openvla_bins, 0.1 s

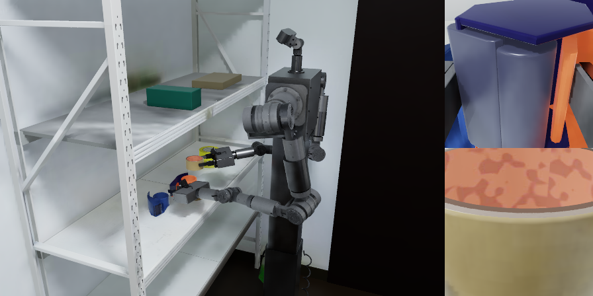R -106 65 1903, -98 18 -8, -14 -34 93, 79. L -222 191 1800, -76 -2 65, 63 -29 72, 39. Camera 900, 0 -94 -34

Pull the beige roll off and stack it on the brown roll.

128 128 128 128 128 128 227 121 134 103 128 123 129 0
